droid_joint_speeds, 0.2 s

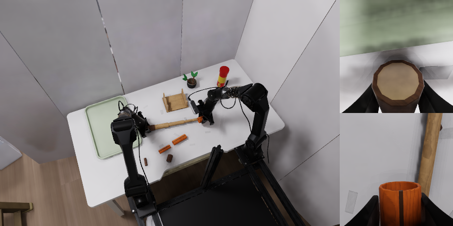R joints 19 103 -50 21 36 -85, 273 -160 60, 1 24 -97, 100 -2 1, 34. L joints -11 126 -73 -38 48 -63, 355 140 18, -9 -45 -89, 98 -18 0, 34. Camera -333 279 1292, 49 -20 -85, -38 -92 -1

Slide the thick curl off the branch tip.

[0.44, 0.11, -0.05, 0.02, -0.05, 0.06, 0.77, 0.00, 0.00, 0.00, 0.00, 0.00, 0.00, 0.77]
